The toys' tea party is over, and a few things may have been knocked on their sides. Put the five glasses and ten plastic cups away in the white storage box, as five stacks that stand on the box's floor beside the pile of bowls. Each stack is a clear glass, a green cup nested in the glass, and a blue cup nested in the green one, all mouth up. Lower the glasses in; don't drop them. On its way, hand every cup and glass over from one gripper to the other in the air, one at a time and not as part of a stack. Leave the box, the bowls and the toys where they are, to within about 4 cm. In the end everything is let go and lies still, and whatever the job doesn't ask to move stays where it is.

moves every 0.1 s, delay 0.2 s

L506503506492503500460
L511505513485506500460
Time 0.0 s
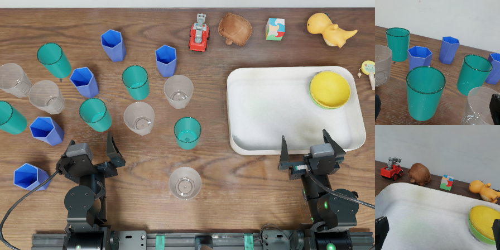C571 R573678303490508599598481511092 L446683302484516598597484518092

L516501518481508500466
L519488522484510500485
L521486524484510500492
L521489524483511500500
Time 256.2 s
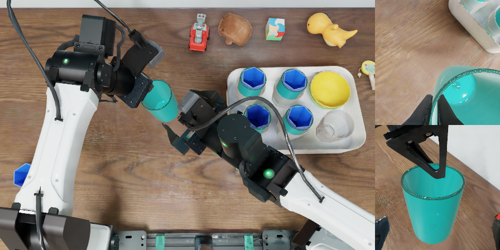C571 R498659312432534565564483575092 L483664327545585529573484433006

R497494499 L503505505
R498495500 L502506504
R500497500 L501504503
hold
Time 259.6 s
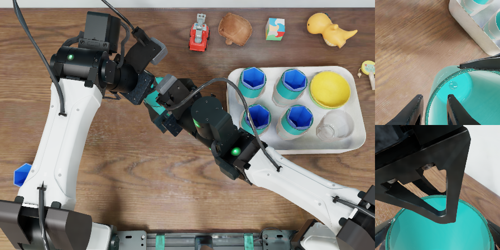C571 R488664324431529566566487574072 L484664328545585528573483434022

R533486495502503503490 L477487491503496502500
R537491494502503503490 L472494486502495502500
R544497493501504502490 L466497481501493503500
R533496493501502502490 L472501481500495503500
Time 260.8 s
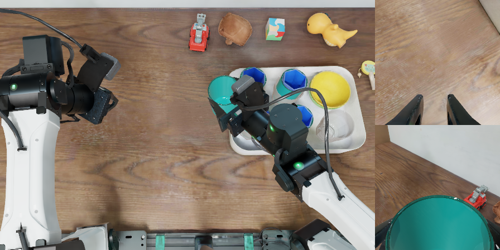C571 R525662325442525577578492562072 L461663317536586535585485449022

R528501491501500500490 L471513480499494504517
R531503491500500500490 L469516478499494503517
R538504491500501500490 L464517475499492504508
R526502491 L473512480499495503500
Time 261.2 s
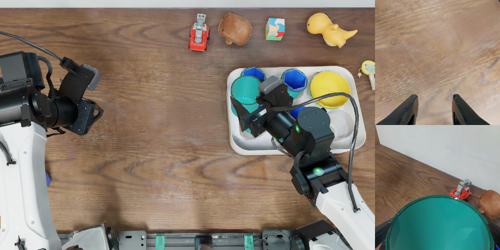C571 R538662325446524581582494557072 L451666312532587537589486457034

R525502491501499499490 L474512480499495503500
R528504491501499499490 L471515478499494503500
R536504491501501499490 L467517475498493503500
R524504491 L476513480499495503500
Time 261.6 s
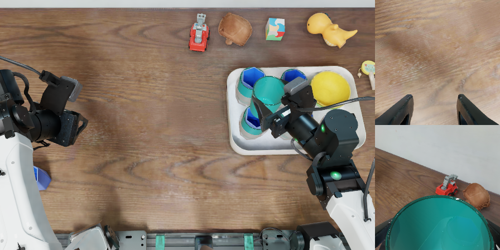C571 R550662325450523584585496552072 L441669307527588539593487465038

R523504490501498499490 L476513480499496503500
R527504491501499500490 L473515478499495503500
R534504491500500500490 L468516475499493503500
R521504491 L478514480499495503500
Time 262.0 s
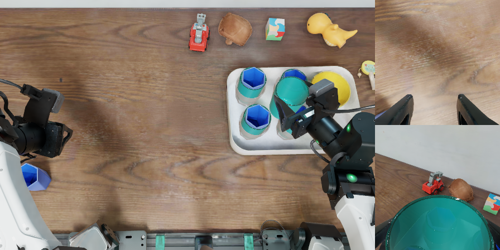C571 R563662324454522586588497547072 L431673302522589540596489473038

R521503492500497500490 L478514480499496502500
R525502494501498500490 L475515478499495502500
R534502495500500500490 L469517475498493502500
R522499495 L479516481498495501500
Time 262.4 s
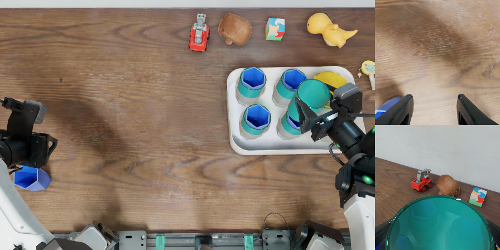C571 R575663323458521588590499543072 L422676297516589542598491481038

R522495496503498499490 L479518481497495501500
R526492497504498498490 L475520479497494500500
R535493498503500499490 L470522475496493500500
R524491499504499498490 L479520479496495499500
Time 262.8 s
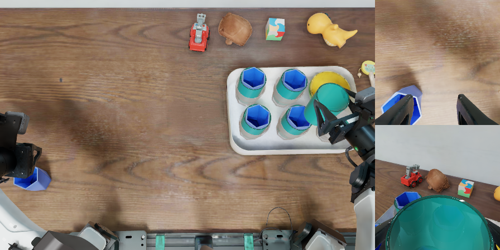C571 R587665322462522590592503539072 L413678292510589544599494489038

R523494498503498498490 L479520479496495500500
R526498498503499498490 L474522477496494500500
R532499498503500498490 L471524474496492500500
R519499498503499498490 L483520479496495499500
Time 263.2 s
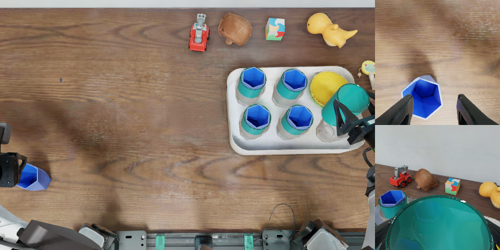C571 R598665322465521592594504534072 L403682288505589544600496497038

R510503499504497497490 L489520483496496499500
R505507500504497496490 L490521485496497499500
R505514499502498498490 L490524484496496498500
R502516498 L494522485496497497500
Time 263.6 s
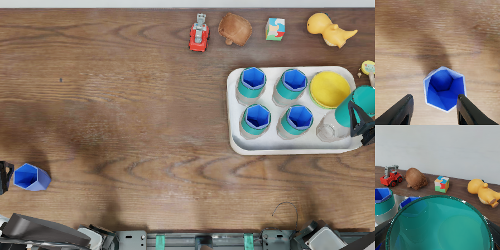C571 R607667322468519593595504532072 L395686284501590544600498503038

R498518496 L499520488496498497500
R495517496 L502519491496499498500
R495515497 L504519493496499498500
R495514497 L505519493496499497500
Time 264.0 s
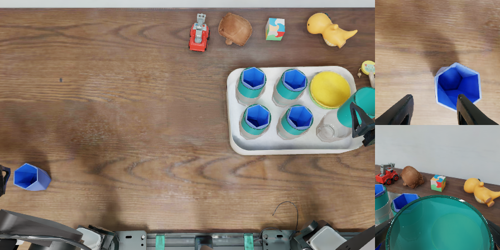C571 R609670322468518593595502532072 L392689282499590544600498505038

R495514497 L505519493496499497500
R494515497 L505519494496499497500
R495513497 L506518494496499497500
R495510497 L507515493496499496500
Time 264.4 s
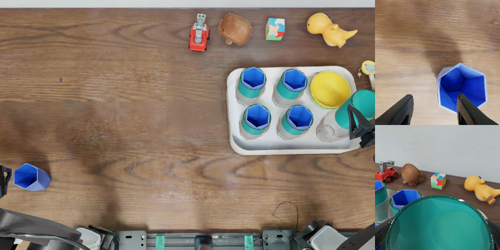C571 R609673322468518593595502532072 L391692283499590544600499505038

R495507497 L507513493496499496500
R495506497 L507512494497499497500
R495506497 L507511494497499497500
R496504498 L507511494497499497500
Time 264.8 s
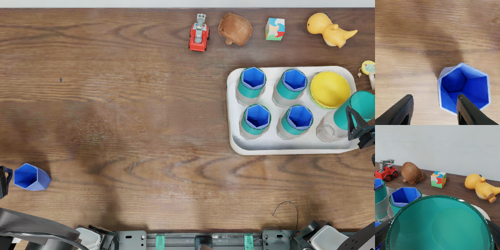C571 R609675322468518593595502532072 L391693282499590544600499506038

R497502499 L506510494497499497500
R498501499 L505508495497499498500
L503505496
L501503497
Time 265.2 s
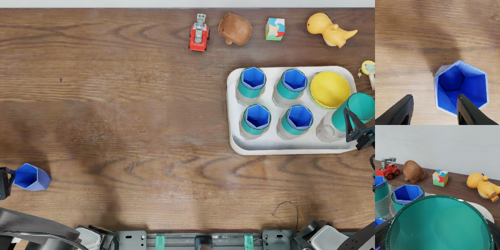C571 R608676321467518593594502533072 L392695282500590543600497506038

hold
hold
hold
R500515500 L500510500500496499500
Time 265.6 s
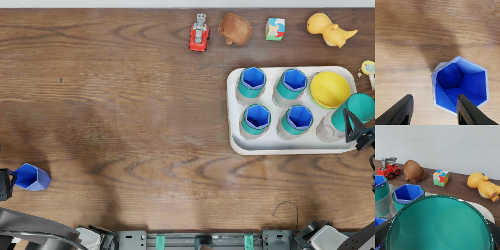C571 R608676321466518592594502534072 L392696281500591541600497506038

R501530501 L499521499500493499500
R501529500 L501519499500493499500
R500532500499500502490 L502517501499495498500
R500531500 L500516504500496499500
R499538499 L500519507
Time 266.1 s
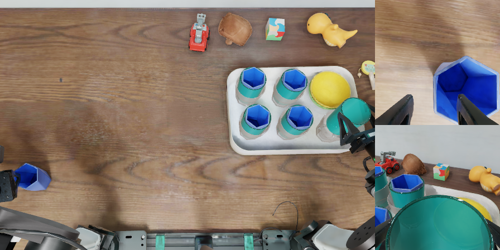C571 R608684321466518592594501534072 L392701281498591541599497512038

R498539498498500503490 L502520507
R500523499 L502513505
R500512500 L502506503
L500501502
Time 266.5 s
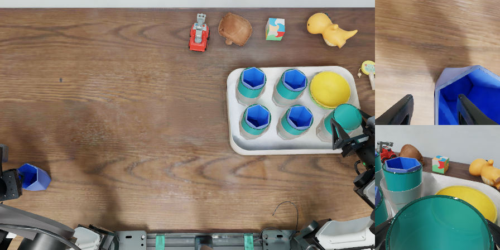C571 R608695321466517593594499534072 L392707282497591541599497514038

L500500502
L500500502500500501462
L500500501500500501462
R501500500499500501516 L500499501500500500485
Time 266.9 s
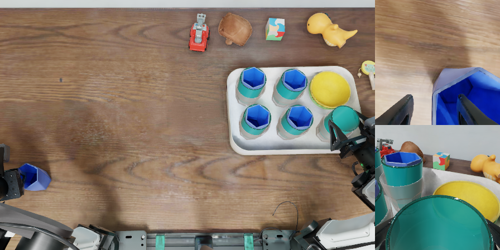C571 R607696321466517593594500534072 L392708283498591541599496515027

R500500500499500501516 L501499500
R501500500500500500511 L500499499
R501499501
R504489495 L500491499
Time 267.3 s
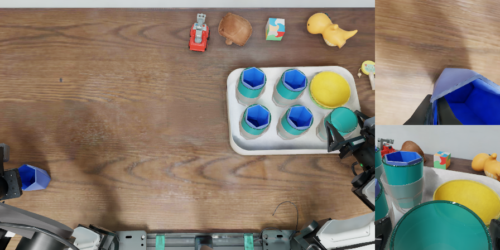C571 R607697321466517592594501535087 L392708283497591541599496515006

R507479488 L500483498
R509465485502500497500 L497469499
R509456487506499492500 L491455502502500504496
R508455488507498491500 L485439504503500508496
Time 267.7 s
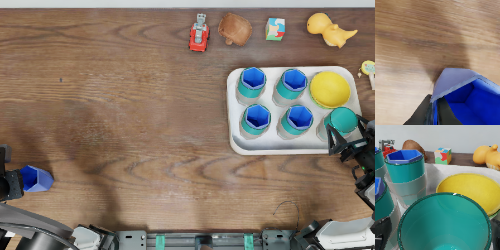C571 R608696317466520592594510533087 L395708282502592539598492515006

R507458488507498491500 L486431504504500509496
R505468493506498491500 L487440504504500508496
R503478498506498491500 L488453503504500508496
R501488501505498493500 L492465502503500506496
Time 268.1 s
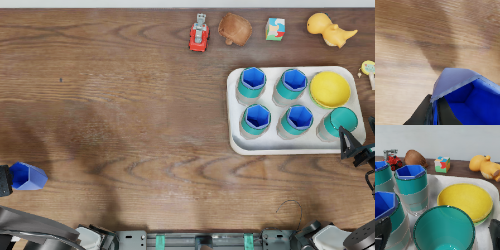C571 R610685313467519592594509532087 L394693282503592538598491516006

R501491501503499495500 L494470501503500506496
R502492501503499496500 L493472501503501506496
R502493501502499496500 L493473501503500506496
R502493501502499496500 L494474501503500506496
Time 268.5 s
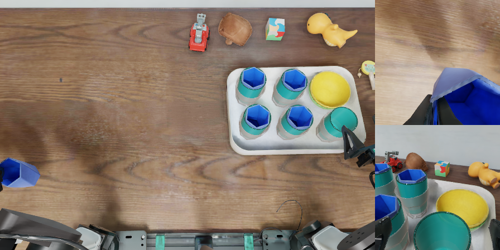C571 R610683313466518592594505533087 L393687282502592539598491516006

R501494500502500497500 L495475501503500506496
R500497500 L495474501503500506496
L494476501503500506496
L494479501503500506496
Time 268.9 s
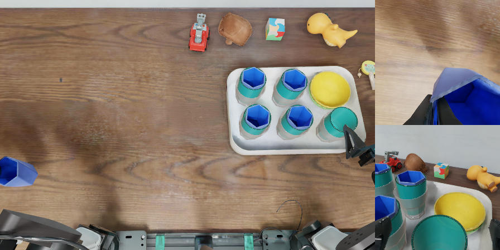C571 R611681313466517593594500534087 L393684282502592539598492516006

R499502499 L495482500503500505496
R499502499 L496483500502500505496
R499502499 L495482500503501505496
R499502499 L496485501502501505496
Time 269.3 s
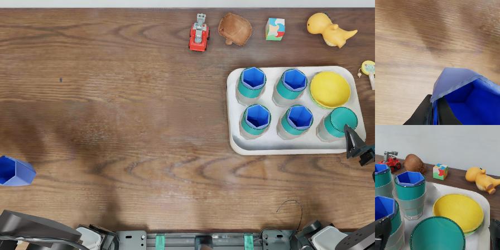C571 R611681313466517593594499534087 L393682282501592539598492516006

R499502499 L498491500502501503496
R499502499 L500496500
R499502499
hold
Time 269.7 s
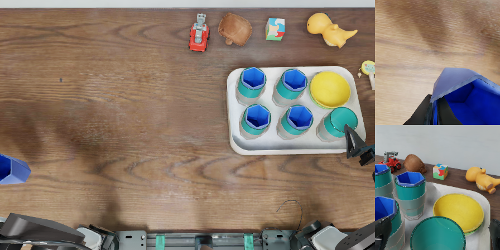C571 R611681313466517593594500534087 L392678283497591540599496515006

hold
hold
hold
hold
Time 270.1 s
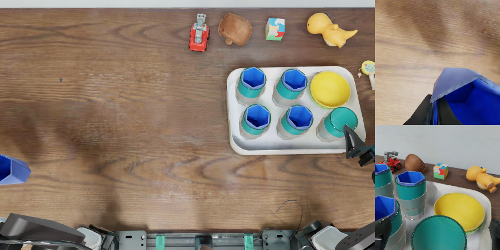C571 R611681313466517593594501534087 L392678283498591541599496514006

R490497501500497499500 L514499506500503500496
R480495502500495499500 L527497511500507500496
R471493502501493498500 L539497516500510500496
R474496503500493499500 L536503513499509498496
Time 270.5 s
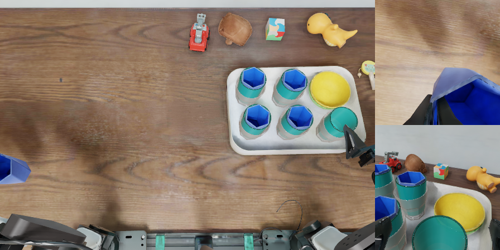C571 R610680312466517593594500534087 L393677283497591542599497513006

R474497503499493500500 L537507512498508497496
R473497502499493500500 L540509512498508496496
R469495502499492499500 L546508513498509496496
R477498502499495500500 L534508508498506496496
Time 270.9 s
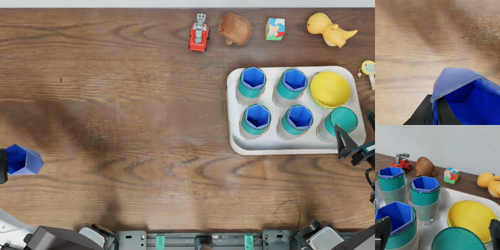C571 R602678313460516590591498541087 L403673289499590544600500501006

R478498502499495500500 L534508507497505496496
R475499502498495500500 L538509509496506496496
R471496503498494499500 L545508511496508496496
R479498503498496500500 L532509506496505497496
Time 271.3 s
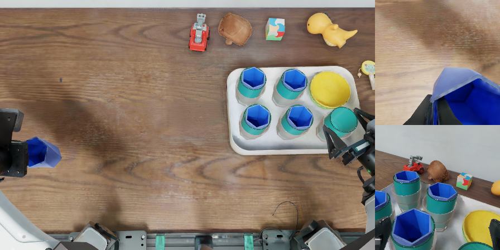C571 R594676313453516587588496548087 L415672293504589545599501490006

R479500503497496500500 L531510505496504497496
R476500502497496501500 L535511507495505497496
R472497502498494500500 L541509510495508498496
R480499502498496500500 L529509506496504499496
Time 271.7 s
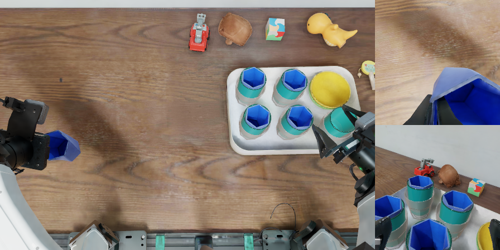C571 R586674313448516584584495554087 L426670297510589545598500479006

R480499503498497500500 L528510507496503499496
R477499503498496499500 L531509509496504500496
R472497503498495499500 L538509511496507499496
R481498503498497499500 L526509507496503500496
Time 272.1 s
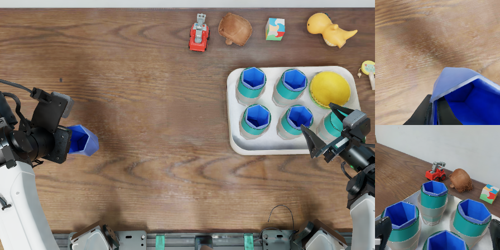C571 R578672313442516580580494560087 L438669301515589544595500468006

R481498504498497499500 L526507508496503500496
R478498504498497499500 L530506511497504501496
R473496504498495499500 L536504515497507501496
R482497504498498499500 L524504513497503501496
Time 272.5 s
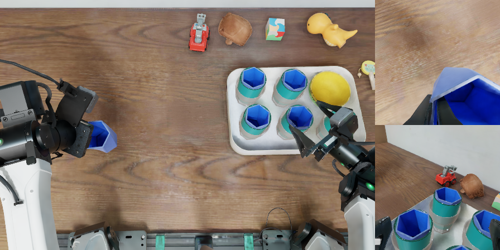C571 R570670313437516576576493565087 L449669304520589541591499459006

R482496504499498499500 L524504515497503501496
R479494505499497498500 L529503516498504502496
R473492505500495498500 L537502519499507502496
R482491506500498498500 L525503515498503502496
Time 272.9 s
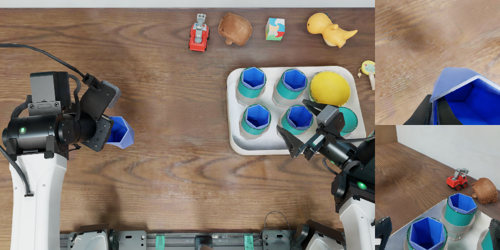C571 R562670312432518571571493570087 L460668307524589539587499450006

R482488507501498498500 L525504515498503502496
R479485507502497498500 L530503517499505502496
R474485507502496498500 L538502519499507502496
R482487507502498498500 L527504515498504502496
